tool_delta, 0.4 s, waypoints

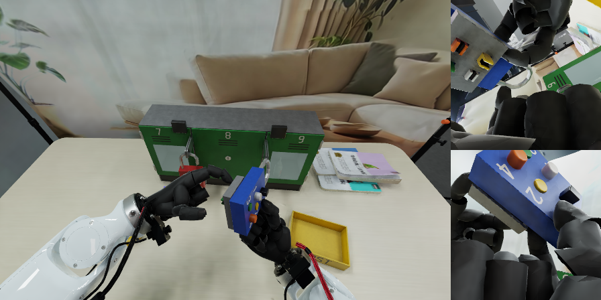R 55 338 206, -3 -91 40, 89 -21 -40, 21, tips -4 -137 189, -4 -166 188, -20 -127 109, -5 -129 101, 11 -124 92. L -15 337 197, 89 -22 -40, 45 22 87, 78, tips -52 85 192, -47 176 194, -34 122 110, -15 126 105, -3 128 97. Camera 613, -1 70 71, 100 1 0

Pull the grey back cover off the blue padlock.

R500500500500500500479t500500500 L498500532502498501497
